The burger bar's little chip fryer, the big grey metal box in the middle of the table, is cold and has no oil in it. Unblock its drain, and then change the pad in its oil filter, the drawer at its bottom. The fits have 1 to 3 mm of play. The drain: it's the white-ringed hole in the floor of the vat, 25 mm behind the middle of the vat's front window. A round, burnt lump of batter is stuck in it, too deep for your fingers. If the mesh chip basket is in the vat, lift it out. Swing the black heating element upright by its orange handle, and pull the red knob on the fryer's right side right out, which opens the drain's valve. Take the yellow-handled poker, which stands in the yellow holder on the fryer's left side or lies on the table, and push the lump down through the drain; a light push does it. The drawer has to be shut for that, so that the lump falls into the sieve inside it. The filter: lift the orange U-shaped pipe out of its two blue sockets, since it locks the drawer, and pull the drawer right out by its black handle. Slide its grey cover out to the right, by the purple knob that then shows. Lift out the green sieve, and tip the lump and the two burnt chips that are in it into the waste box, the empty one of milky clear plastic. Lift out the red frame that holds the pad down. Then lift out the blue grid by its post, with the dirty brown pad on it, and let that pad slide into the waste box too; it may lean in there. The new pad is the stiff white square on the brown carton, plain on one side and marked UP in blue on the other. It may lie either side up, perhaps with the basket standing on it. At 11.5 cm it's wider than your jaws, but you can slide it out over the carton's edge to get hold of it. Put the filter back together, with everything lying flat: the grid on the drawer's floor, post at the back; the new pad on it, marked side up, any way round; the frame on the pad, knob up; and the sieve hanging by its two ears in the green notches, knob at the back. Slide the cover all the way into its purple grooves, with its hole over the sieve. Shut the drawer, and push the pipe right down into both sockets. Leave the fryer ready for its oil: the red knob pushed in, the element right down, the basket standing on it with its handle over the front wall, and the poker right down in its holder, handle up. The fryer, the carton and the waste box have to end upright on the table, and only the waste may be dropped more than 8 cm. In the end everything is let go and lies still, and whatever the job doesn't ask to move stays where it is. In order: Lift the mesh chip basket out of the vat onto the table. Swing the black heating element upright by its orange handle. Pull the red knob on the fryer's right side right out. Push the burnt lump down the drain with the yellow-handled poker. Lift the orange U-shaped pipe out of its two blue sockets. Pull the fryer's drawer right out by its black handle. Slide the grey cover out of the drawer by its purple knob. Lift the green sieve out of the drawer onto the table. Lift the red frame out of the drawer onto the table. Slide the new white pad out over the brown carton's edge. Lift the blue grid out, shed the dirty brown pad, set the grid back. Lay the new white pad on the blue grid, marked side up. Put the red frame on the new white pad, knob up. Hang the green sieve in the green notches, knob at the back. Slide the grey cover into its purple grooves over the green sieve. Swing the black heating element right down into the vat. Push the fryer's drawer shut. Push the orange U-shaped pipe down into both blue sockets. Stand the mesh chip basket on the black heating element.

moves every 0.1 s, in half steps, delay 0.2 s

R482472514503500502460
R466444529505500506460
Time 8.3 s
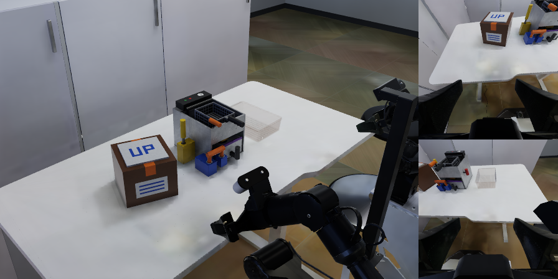C531 R613649518437554556569505572100 L512654421441560554572509569100

R441416549507500508460
R427402561507502510479
R425422564500502503492
R428446563493502492500
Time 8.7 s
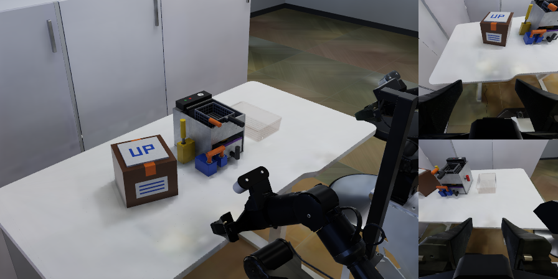C531 R607641523437553556569505572050 L512654421441560554572509569100

R434466558490502487500
R432480554488504486500
R428490553486508485500
R429494555489512484500
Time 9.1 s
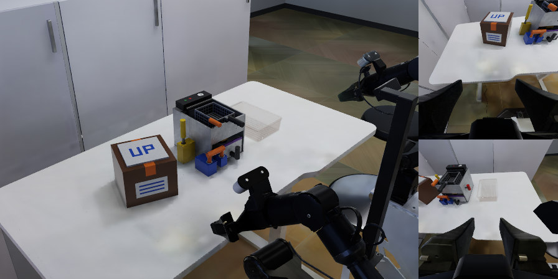C531 R596633532439558553569506572046 L512654421441560554572509569100

R424500545492510487500
R418504536494510488500
R414506531496510489500
R410506523500510493500
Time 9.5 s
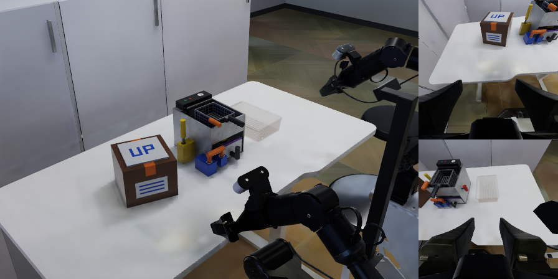C531 R584633539447568551573505569046 L512654421441560554572509569100

R410508513504508495500
R411508506505508496500
R410510497508508499500
R410508490510508500500
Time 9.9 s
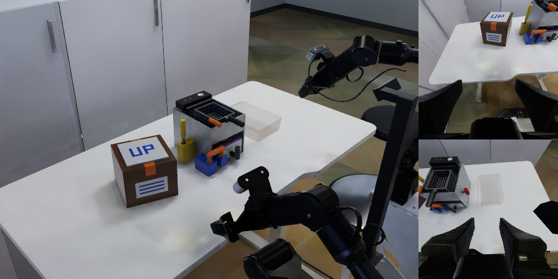C531 R570636541454572551576502565046 L512654421441560554572509569100

R414510485510508500500
R418510479512506501500
R420512473512506504500
R423512470514504505500
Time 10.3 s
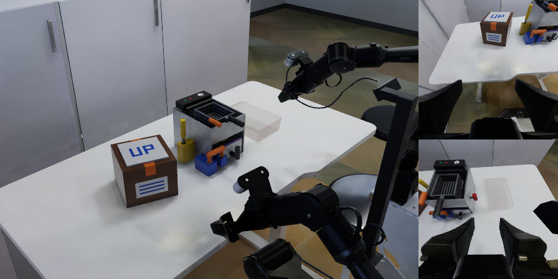C531 R555638538455570555578499563046 L512654421441560554572509569100

R424510465512502507500
R424510461514502508500
R428508459513502510500
R436510462511500508500
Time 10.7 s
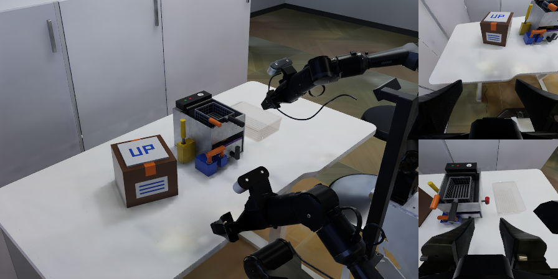C531 R542641532454566559578498563046 L512654421441560554572509569100

R450508467510500507500
R459506474508500506500
R466504479508500506500
R480500490508502503500
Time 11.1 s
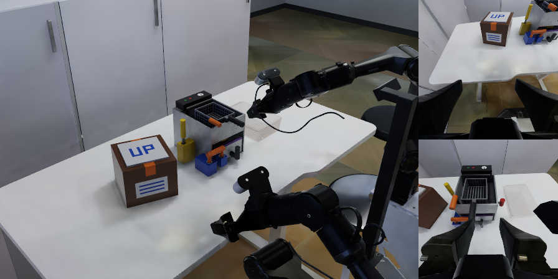C531 R532644524450561561577499564046 L512654421441560554572509569100

R483500492506502502500
R485500494506502502500
R484500491506500502500
R486500492506500502500
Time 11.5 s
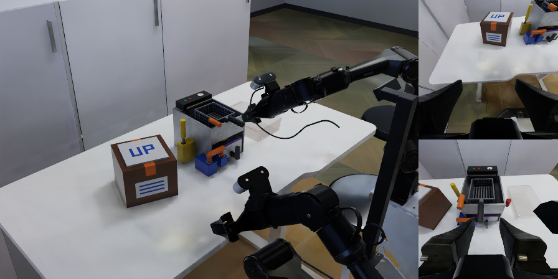C531 R528645521448559562577500564046 L512654421441560554572509569100

R486500492506500502500
R485500494506500502500
R486500495506500502500
R490498497
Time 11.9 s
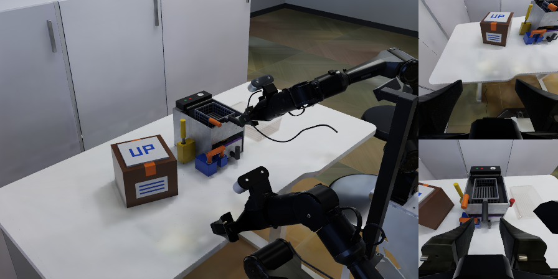C531 R526646519447558562576500565046 L512654421441560554572509569100

R494496501
R496496502
R496496505
R498496503
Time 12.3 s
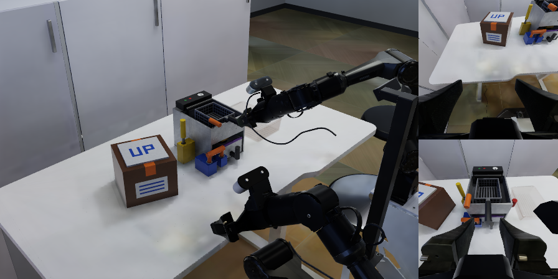C531 R525646518446557562576500565046 L512654421441560554572509569100

R496496505
R499496504
hold
hold
hold
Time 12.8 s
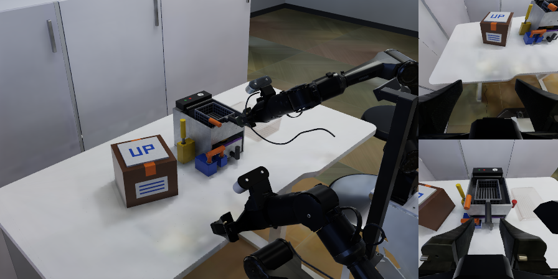C531 R525646519446556563576499565046 L512654421441560554572509569100

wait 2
R488514513
R475526526
R465536536
R462538541499496502500
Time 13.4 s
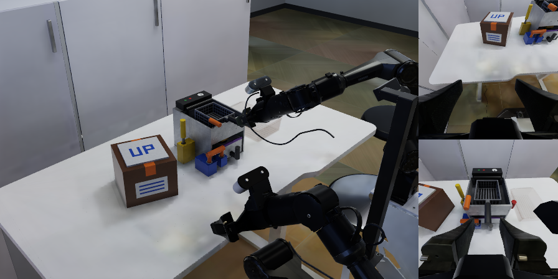C531 R524647520447556564576498565046 L512654421441560554572509569100

R465530536
R470524530
R482512517 L492474514505502504460
R490504510 L484448528508502509460
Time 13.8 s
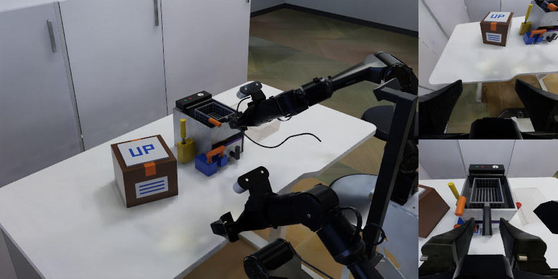C531 R519653526447556564576498565046 L512654421441560554572509569100

R495500504 L479438534510502510460
R496498502 L474426541512504511468
R496500502 L474424545513504512481
R496500502 L470418550513504512493
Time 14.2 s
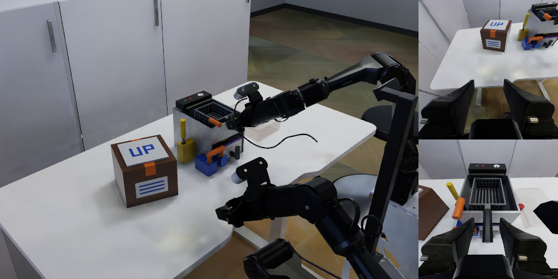C531 R518654527446556563576498566046 L510648424440557556572509569048

L478438536510502510500
L476440539508502509500
L472438544508502506500
L465428554508504506500
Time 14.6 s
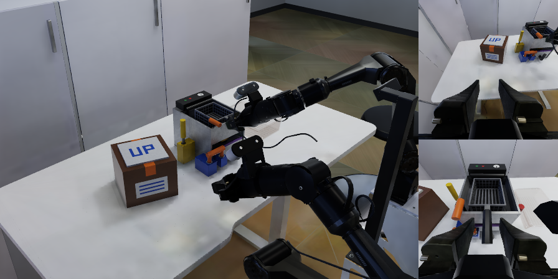C531 R518654527446556563576499566046 L506637430438551560573509568036

L474446541506502505500
R500500500500500500461 L471456546500502500500
R500500500500500500461 L462462554494500495500
R500500500500500500476 L454458568492500491500
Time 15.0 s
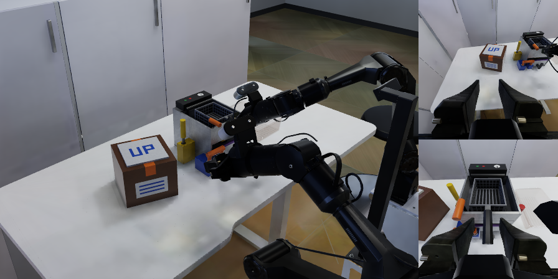C531 R517654527446556563575499566039 L502629437438548562573509567036

R502500501500500500493 L466468552495502494500
R500500500500500500493 L473474560499502492500
R500500500500500500493 L476476569500504490500
L471474583500502487500
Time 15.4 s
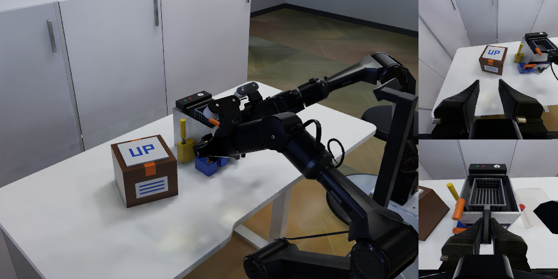C531 R517654527446556563575499566016 L496624445440554559574509567036

R500482500 L474480588498502489500
R500464500 L479486592498502489500
R500450500 L485492594500502487500
R504458501 L488494566500500493500
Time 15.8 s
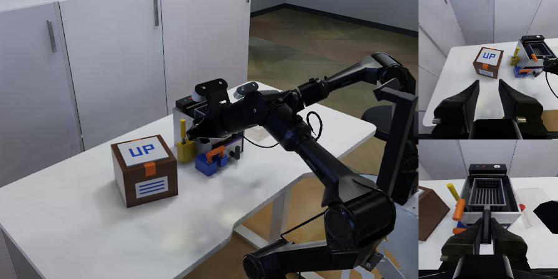C531 R517653527446556563575499566016 L492622457445560559575504566036

R509450504 L495500566500500493500
R510442503 L501506576500502493500
R510430503 L504502588502502491500
R510444503 L504500565
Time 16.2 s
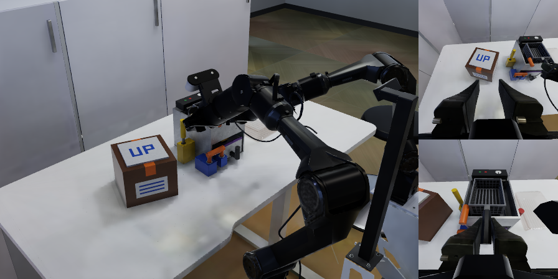C531 R516648527446556562575499566016 L491623469449564558576501565036

R526454515 L508508566499500494500
R542462527 L515514571498500493500
R555462536 L521522583496500492500
R542472527 L514518558496500495500
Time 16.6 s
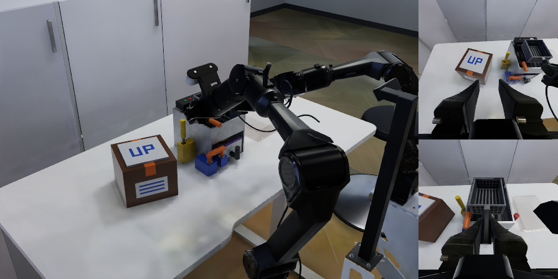C531 R518641528446556562575499566016 L492624480453567558576498565036

R545490534 L519522554495498494500
R550506540 L524524558494498495500
R561514553 L532530571492498494500
R542506537 L522524551494498495500
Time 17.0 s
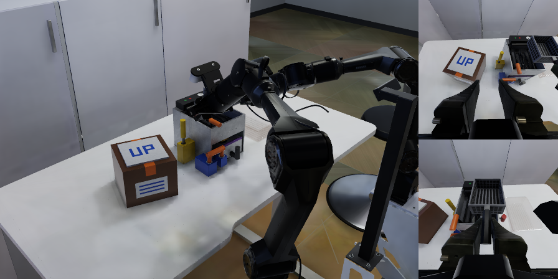C531 R525639534447556564576499565016 L496628490456570556576497564036

R540506537 L525526551495496496500
R542512541 L529528554495496496500
R553518552 L539532564494498498500
R540510537 L528524546
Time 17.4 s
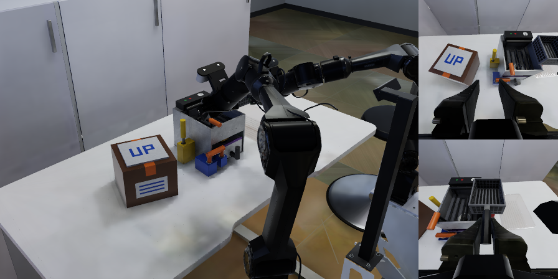C531 R533642542448557563577500564016 L500633499458574553576497565036

R538510536 L524522541
R542512541 L526522539497498500500
R551518553503498502490 L528526546
R537510538 L522520534
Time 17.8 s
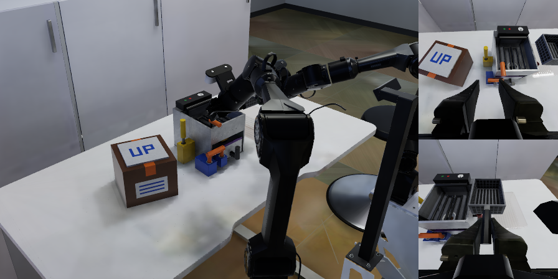C531 R541647550448557563577500564016 L505638507459576551576497565036

R536510535 L518518529
R540512540 L518516526497498500500
R552518551 L522516531
R536510535 L516512522
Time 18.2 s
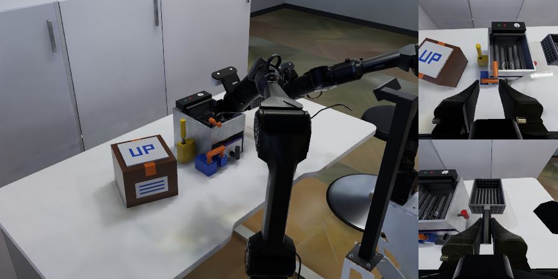C531 R548651557448557564577500563016 L509642512459576550575498566036

R536510535 L509508512
R540512540 L502500504
R549518551
R535512534
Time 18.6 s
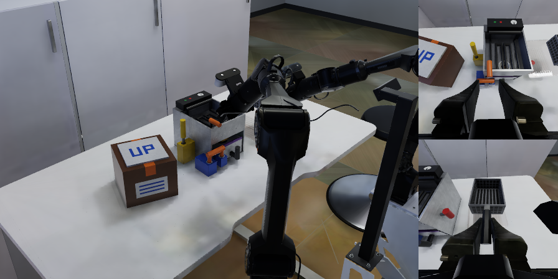C531 R555655565448557564578500563016 L511644515459577549575498566036

R534512535504496501490
R539516542
R549524551
R534522535
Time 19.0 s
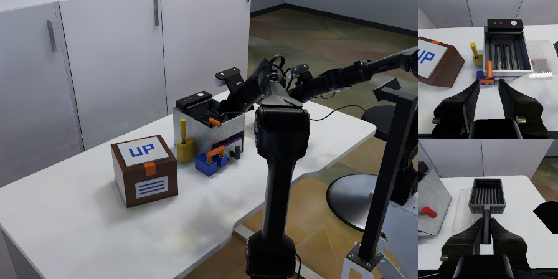C531 R562658573448556564577499564016 L511643515458577549575499566036

R534524535
R537526540502500504490
R549530551
R534520538
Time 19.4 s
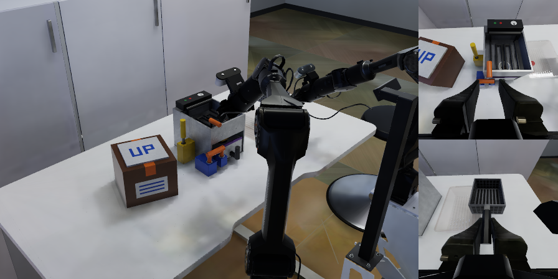C531 R570662581448557564577499564016 L511644515458577549575499566036

R532518537
R536520542
R546526552
R530516537
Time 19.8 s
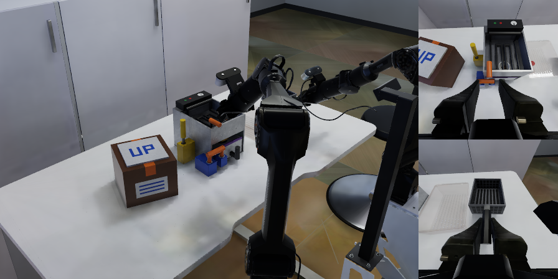C531 R577666588449556565578499563016 L511644516458577549575499566036

R527510540503498502490
R531510548
R538512553
R536516549
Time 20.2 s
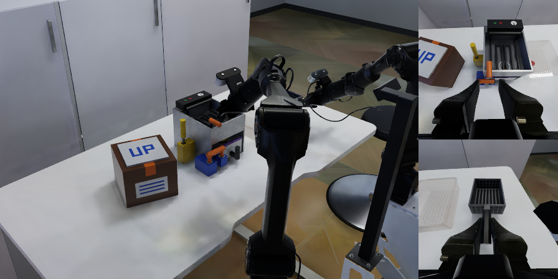C531 R585671595449557564578500562016 L511644516458577549575499566036

R529514542
R521512536
R510502523
R502504514
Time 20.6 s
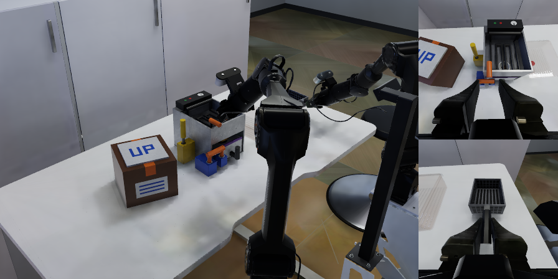C531 R592676603449557564578500562016 L511644516458577549575499566036

R497508510506498502490
R497510510
R498508509
R498502506
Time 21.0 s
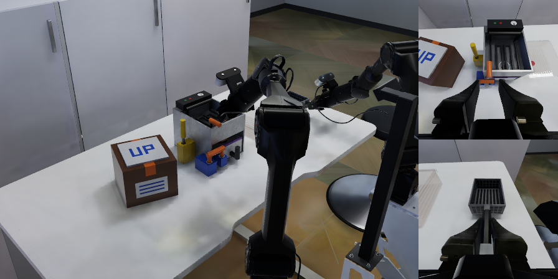C531 R593679605449557564577499563016 L511644516458577549575499566036

R498504503
R496506502
R496510502
R496508499
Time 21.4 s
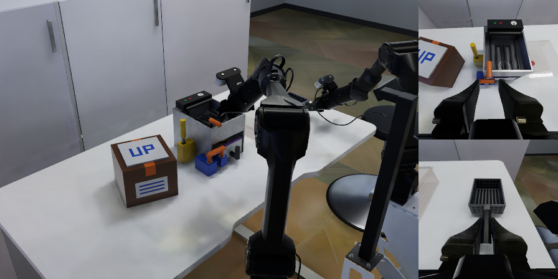C531 R594681606449557564577498563016 L511644516458577549575499566036

R496502499
hold
hold
hold
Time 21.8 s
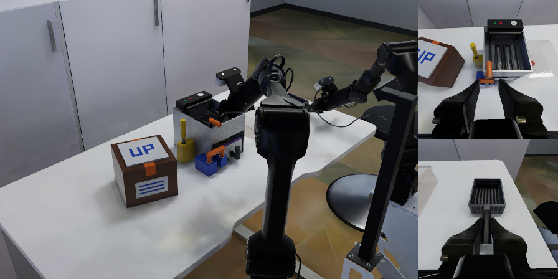C531 R593682606448556565577498563016 L511644516458577549575499566036

hold
hold
hold
hold
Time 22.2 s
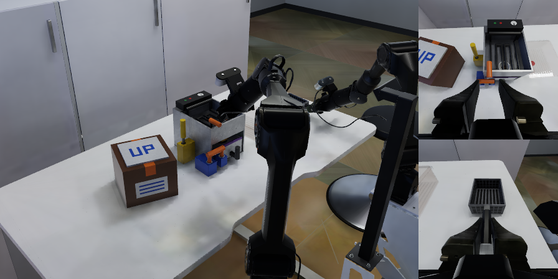C531 R593683606448556565578499563016 L511644516458577549575499566036

hold
R497498500500500500531 L490518513
R497498500500500500531 L482534524
R514482481500500500522 L475548534
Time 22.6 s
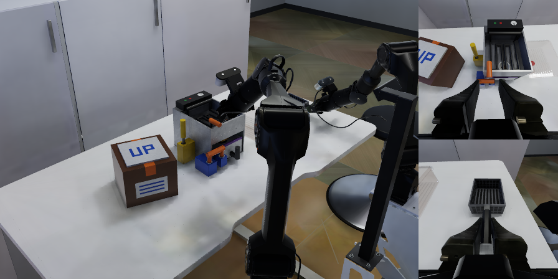C531 R593683606448556565578499563019 L511644516458577548575499566036

R530468463 L468552539
R538452476508504493500 L470544533504500501500
R534444498515508484500 L475538526
R520448530520512473500 L484524515
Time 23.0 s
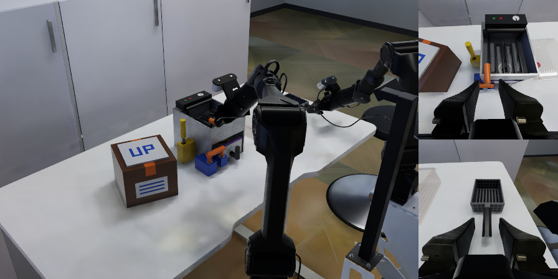C531 R595680603448555565578499563045 L509651521458577548575499566036

R511454548524516465500 L488512506
R490456550518514459500 L493506500
R478456543512514457500 L494506498
R456468512500504460500 L494506498
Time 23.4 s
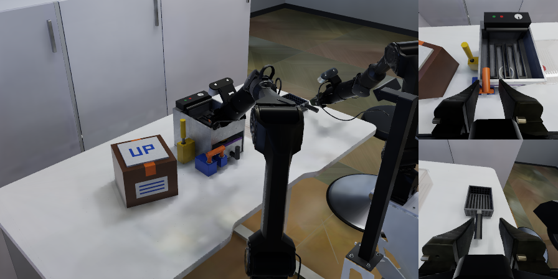C531 R598673607459554573579482558045 L507654523458576549575499566036

R441480486489496464500 L494504498
R450492477484494475500 L496502499
R447494468482488481485 L497500500500500500474
R442496457478482489485 L498500499500500500474
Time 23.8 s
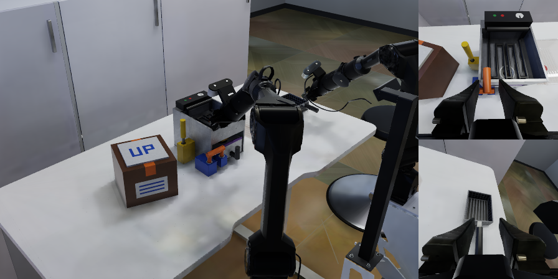C531 R589668609471560574574465557045 L506655523458576549575499566036

R434500451477480490492 L498500499500500500486
R429498445478476493500 L503500502
R429496442479474494500 L503500502
R433498443481474496500 L503500502
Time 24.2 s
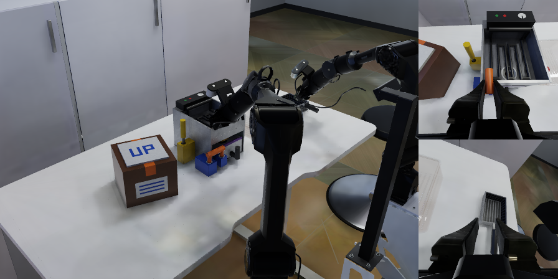C531 R580668603469570565566467567031 L505655523458576549575499567014

R434496438481472498500 L501478506505502504506
R435494437482472501500 L496454509510502507500
R437494438482472501500 L494442511513502510500
R438490436483470502500 L489426514516500512500
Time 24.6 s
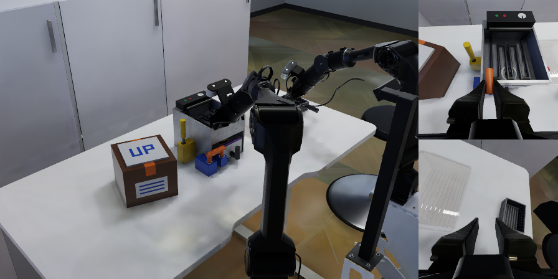C531 R569667594461576553555473579031 L505655523458576549575499566014

R436486435485470504500 L486410519519500514500
R441488436485470504500 L483404522522500514500
R440484433486470505500 L477398530525502516500
R440482430485468506500 L470396537527502518500
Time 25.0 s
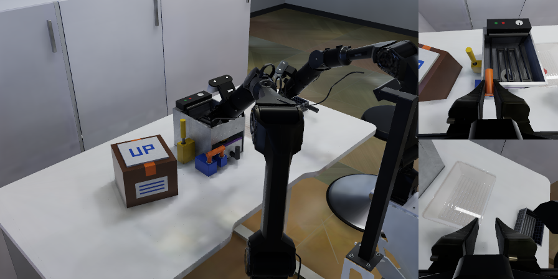C531 R559665585452578540543481588031 L505650523454574550575501566014

R446484435486470505500 L468402539527502518500
R447480431487468508500 L463406547527502518500
R447478428487468508500 L459414552526502519500
R453478433490470507500 L460426550521502518500
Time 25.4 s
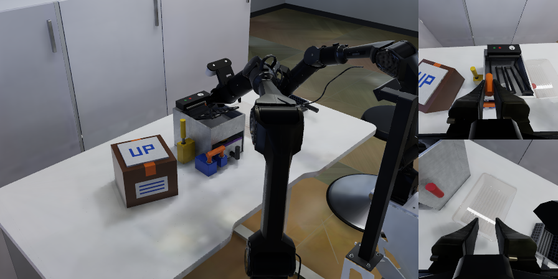C531 R549662576444578527529488595031 L501638528449564557575500566014

R456476435490470507500 L457436555521502518500
R457476433491470508500 L450442560521502518500
R464478441491474508500 L455450556520502517500
R467478443491474508500 L453460560518502516500
